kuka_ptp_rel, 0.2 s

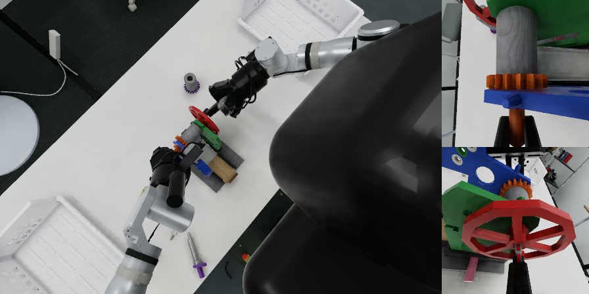R joints -39 -47 46 -71 -136 40 130, 373 -94 140, 24 87 -44, 86 2 50, 0. L joints -48 56 -63 -111 22 42 103, 364 91 153, 47 -41 -78, -86 -2 -51, 16. Camera 170 86 932, 13 -14 -98, -75 -66 0

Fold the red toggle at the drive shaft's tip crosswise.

R: PTP_REL {A1 -0.33, A2 0.61, A3 0.05, A4 0.86, A5 0.05, A6 0.18, A7 -0.23}
L: GRIP(0.0)
